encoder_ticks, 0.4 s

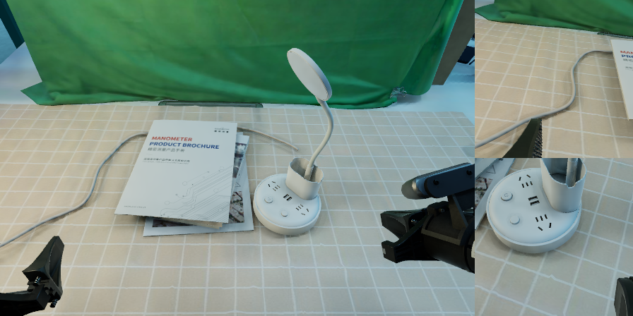R joints 23 53 -25 -3 20 3, 244 -202 145, 68 26 -68, 36 -93 1, 0. L joints 2 -2 2 -3 16 -3, 180 312 142, 97 8 -24, 11 -99 11, 100. Camera 7 32 514, 69 -2 -72, 1 -100 3
2306,2647,1765,2018,2272,2080,0,2067,2031,2071,2015,2230,2010,100

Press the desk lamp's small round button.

2383,2865,1625,2041,2298,2047,0,2067,2031,2071,2015,2230,2010,100
